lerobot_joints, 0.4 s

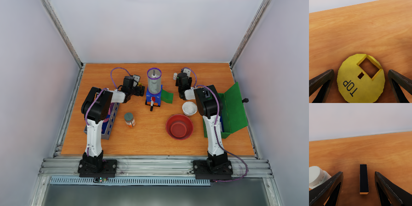R joints 17 137 81 29 25 12, 596 -201 36, 89 -17 -42, -19 -98 -1, 51. L joints -19 126 70 18 0 0, 523 126 25, 74 -25 -63, -32 -95 0, 91. Camera -160 -12 966, 51 2 -86, 1 -100 -1
{"right_j1.pos": 16.7, "right_j2.pos": 136.9, "right_j3.pos": 80.7, "right_j4.pos": 29.2, "right_j5.pos": 25.0, "right_j6.pos": 12.3, "right_grip.pos": 55, "left_j1.pos": -19.1, "left_j2.pos": 126.0, "left_j3.pos": 70.3, "left_j4.pos": 17.5, "left_j5.pos": -0.2, "left_j6.pos": -0.2, "left_grip.pos": 99}

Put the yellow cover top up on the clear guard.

{"right_j1.pos": 15.9, "right_j2.pos": 139.3, "right_j3.pos": 81.6, "right_j4.pos": 31.2, "right_j5.pos": 23.9, "right_j6.pos": 11.1, "right_grip.pos": 54, "left_j1.pos": -18.9, "left_j2.pos": 126.8, "left_j3.pos": 70.6, "left_j4.pos": 18.2, "left_j5.pos": 0.2, "left_j6.pos": -0.5, "left_grip.pos": 100}
